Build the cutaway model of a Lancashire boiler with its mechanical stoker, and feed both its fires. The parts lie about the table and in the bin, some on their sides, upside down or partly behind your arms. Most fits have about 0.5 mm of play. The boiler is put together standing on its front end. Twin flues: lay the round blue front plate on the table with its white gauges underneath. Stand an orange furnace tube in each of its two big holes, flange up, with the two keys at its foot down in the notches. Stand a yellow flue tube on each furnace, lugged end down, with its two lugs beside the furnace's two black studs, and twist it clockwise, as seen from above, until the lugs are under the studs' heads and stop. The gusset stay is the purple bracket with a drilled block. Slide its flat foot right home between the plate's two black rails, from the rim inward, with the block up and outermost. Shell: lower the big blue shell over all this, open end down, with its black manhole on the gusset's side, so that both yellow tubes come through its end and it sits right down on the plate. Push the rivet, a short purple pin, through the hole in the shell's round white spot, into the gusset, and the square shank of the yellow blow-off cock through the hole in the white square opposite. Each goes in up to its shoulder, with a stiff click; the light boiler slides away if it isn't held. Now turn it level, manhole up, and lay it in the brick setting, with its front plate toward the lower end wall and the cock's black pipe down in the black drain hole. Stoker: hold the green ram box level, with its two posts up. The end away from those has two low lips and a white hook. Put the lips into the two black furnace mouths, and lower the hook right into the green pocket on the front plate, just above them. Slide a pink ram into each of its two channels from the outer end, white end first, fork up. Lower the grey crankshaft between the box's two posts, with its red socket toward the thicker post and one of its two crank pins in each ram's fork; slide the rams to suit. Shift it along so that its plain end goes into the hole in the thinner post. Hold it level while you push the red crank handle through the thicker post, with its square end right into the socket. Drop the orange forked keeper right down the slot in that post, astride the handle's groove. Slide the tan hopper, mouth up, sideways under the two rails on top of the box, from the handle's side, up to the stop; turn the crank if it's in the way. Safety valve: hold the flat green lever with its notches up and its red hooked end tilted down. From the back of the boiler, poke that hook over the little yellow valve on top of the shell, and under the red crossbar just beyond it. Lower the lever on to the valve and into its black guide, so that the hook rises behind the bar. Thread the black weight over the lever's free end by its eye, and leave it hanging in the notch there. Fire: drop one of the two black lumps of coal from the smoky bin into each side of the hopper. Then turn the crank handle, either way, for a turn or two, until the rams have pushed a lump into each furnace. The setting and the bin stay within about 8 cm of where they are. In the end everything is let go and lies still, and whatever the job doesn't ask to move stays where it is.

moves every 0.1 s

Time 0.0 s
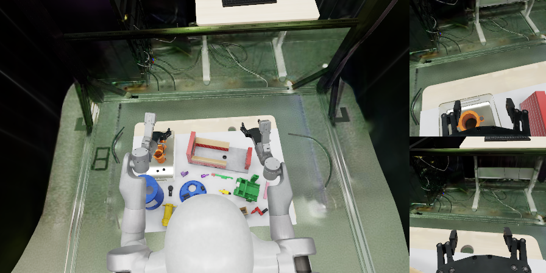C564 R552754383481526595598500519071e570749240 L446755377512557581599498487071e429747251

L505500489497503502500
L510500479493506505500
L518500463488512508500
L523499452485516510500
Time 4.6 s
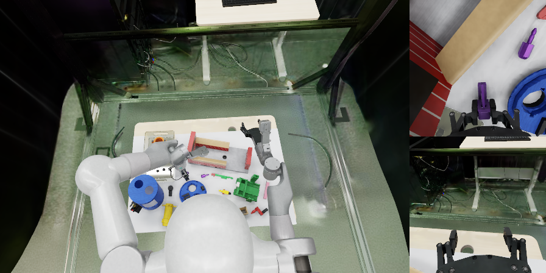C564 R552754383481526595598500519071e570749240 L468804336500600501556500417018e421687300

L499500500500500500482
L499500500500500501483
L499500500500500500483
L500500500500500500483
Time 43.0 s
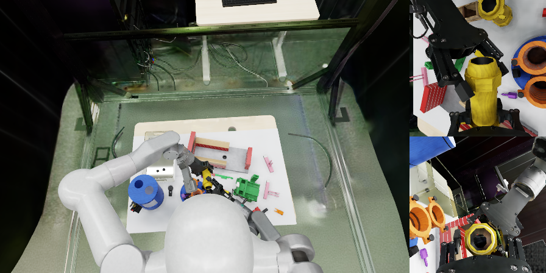C564 R499767317424499565524406526060e583738207 L499773329552584485415549478037e407690293

hold
hold
R500501501500500500460
R500501501500500500460
R500500500500500500460
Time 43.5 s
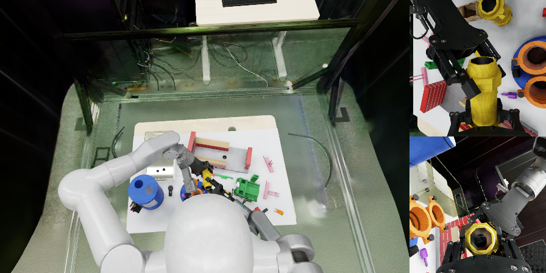C564 R499767317424499565524406526044e583738207 L499773329552584485415549478037e407690293

R500500500500500500460
R500500500500500500460
R500500500500500500460
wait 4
L500500500500500500517
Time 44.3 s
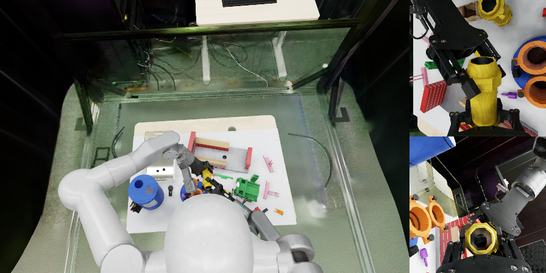C564 R499767317424499565524406526044e583738207 L499773329552584485415549478038e407690293

L500500500500500500517
L500500500500500500515
hold
hold
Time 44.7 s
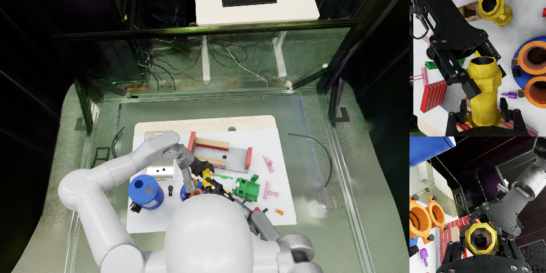C564 R499767317424499565524406526044e583738207 L499773329552584485415549478053e407690293

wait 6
L495492501
L489483503
R497496501495499499490 L485477505
R494492501489498497490 L484476505500499501500
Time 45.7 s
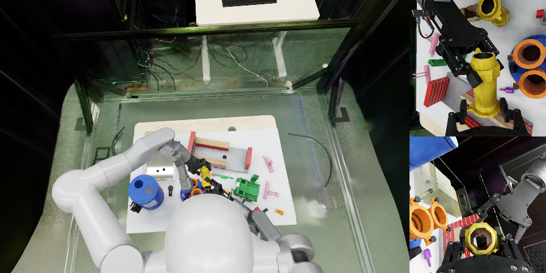C564 R498767317423504564522408532044e583738207 L495766329552584485416549478053e404686291

R491483503482497496490 L482476503498493500500
R489479503477496494490 L481475502495487499500
R487478504475495494490 L478476501494484499500
R486480506474495494490 L477476501494484500500
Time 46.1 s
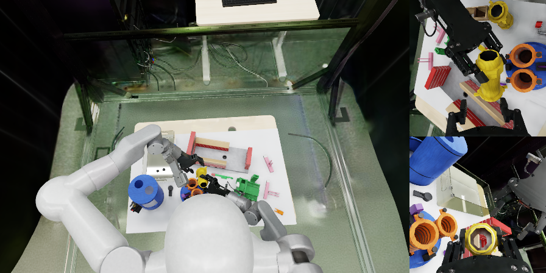C564 R493763318421534552511425565044e582740211 L487756330556582489422547459053e397682284

R485485507474495494490 L476476500493483500500
R484488507475495494490 L476474500493482499500
R484491508475495494490 L472471499492479499500
R483493508474495495490 L468469499490476499500
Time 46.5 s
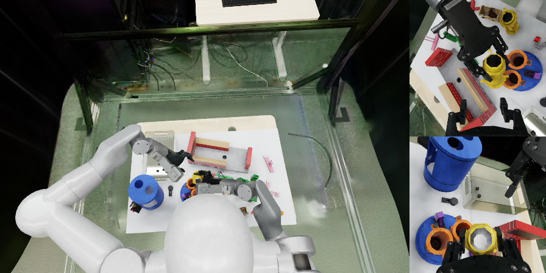C564 R488762318423558527499457590044e576747233 L477746329559580495438542433053e388678273

R483494508474495494490 L463494490490476498500
R484495507473495494490e511488587 L459521480491476498500
R486496508477495495490e525476583 L467535472488474499500
R495504511482496492490 L478534470486472498500
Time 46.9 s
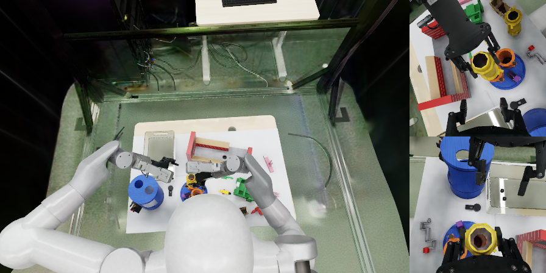C564 R481761319427568497490493599044e578744261 L463752322561579507469532410053e379679256

R496511507489498495490 L487533470486472497500
R499517504495499497490e509489516 L488535471486471498500
R500513500e514491509 L496540474487473498500
R503506502 L502545476488475498500
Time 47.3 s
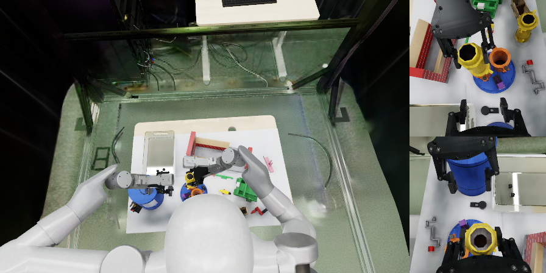C564 R480765320429570491488501599044e580739270 L460766314559578519510517402053e377682245

R502501501 L508544480489481499500
Re511492507 L511540483491486499500
Re514489509 L513537487493488499500e504517511
R503502502 L512537487493488499500e504520511
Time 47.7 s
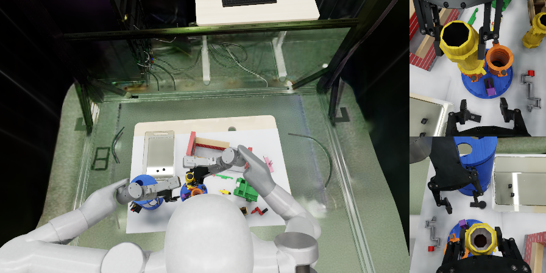C564 R480765320429570491489501599044e584737272 L464781309556580524532506405053e378687248

L512533489493489499500
L510530489494491499500
Re510491506 L506517492497495500500
Re510491506 L502508493
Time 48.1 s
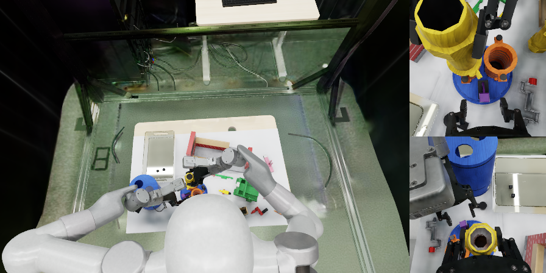C564 R480765320429570491488502599044e585735273 L467789307554580526542501409053e379692252

R503501502 L501502497
L501501498
L501501498
L500501498
L500501498
L500501498
L500501498
L500501498
L500501498
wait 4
L502502500499500500477
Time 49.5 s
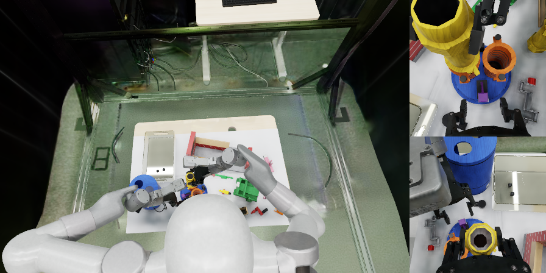C564 R480765320430571491489501599044e586734274 L467790306553581525542501409049e379692252

L503504501500500500477
L504505502500500499484
L503506502
L504508503
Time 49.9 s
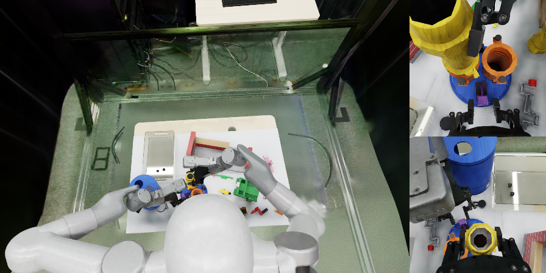C564 R480765320430571491489501599044e586734274 L469792307554580525542500409030e380693253

L506509503
L506508503
L503504502
L502504502
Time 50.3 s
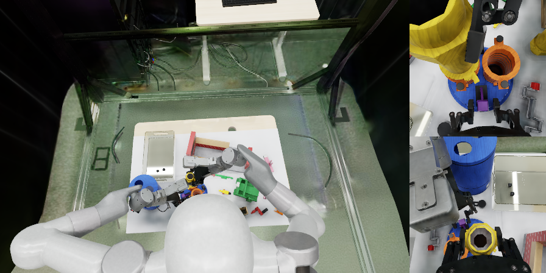C564 R480765320430571491489501599044e586734274 L470794307554580525542500409030e381695256

L503505503
L505506503
L505506503
L503504502
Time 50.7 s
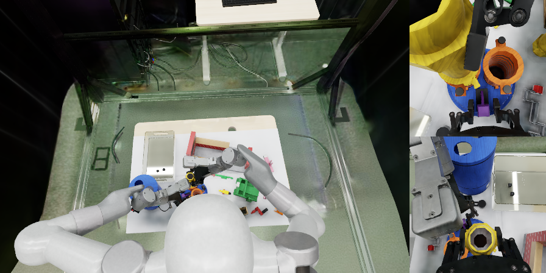C564 R480765320430571491489501599044e586734274 L472797308554580525542500409030e382697258

L501502501
hold
hold
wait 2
L500500500500500500470
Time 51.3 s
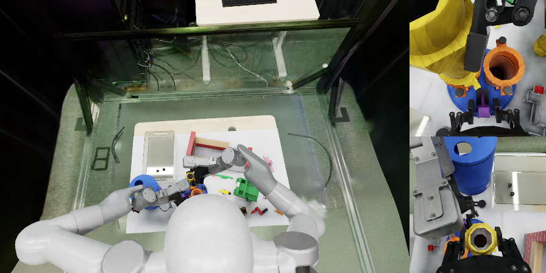C564 R480765320430571491489501599044e586734274 L472797308554580525542500409025e382697258

L500500500500500500470
L500500500500500500482
L500500500500500500483
L500500500500500500483
L500500500500500500483
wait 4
R500503500
R500506500501499501490
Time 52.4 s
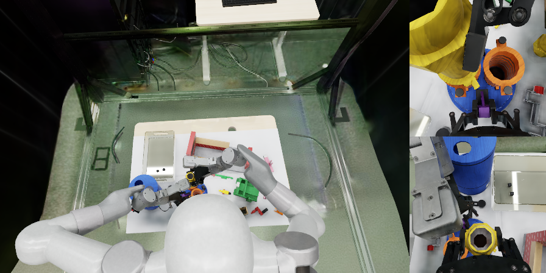C564 R480766320430570491488501599044e586734274 L472797308554580525542500409018e382697258

R500508499
R500509498e507494503
R500508499e508492505
R502508501
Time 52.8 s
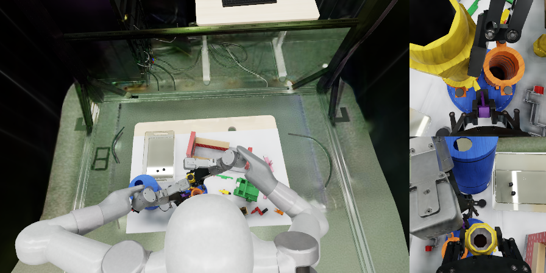C564 R480769320429570491488501599044e588733274 L472797308554580525542500409018e382697258

R500504500
hold
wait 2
R500501501500506500490
R500500501500512500490
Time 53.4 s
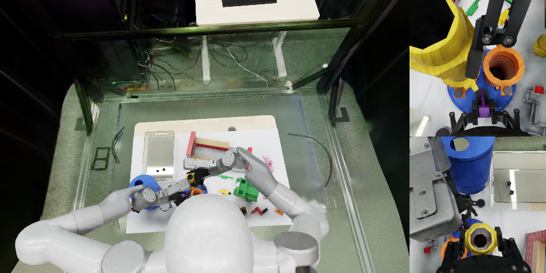C564 R480769320429570495493500600044e588734273 L472797308554580525542500409018e382697258

R501501501500515500490
R501501500500515500490
R501501500500515500490
R501501501500515500490
